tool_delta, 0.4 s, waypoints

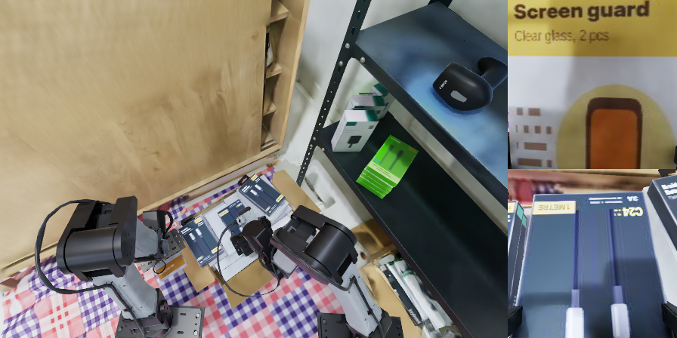R -15 919 292, -43 67 61, 82 0 57, 83. L -276 934 223, -19 96 21, 83 4 56, 90. Camera 1226, 2 87 49, 100 -2 0

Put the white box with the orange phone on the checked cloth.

R499480544498500501479 L508462525496500505478
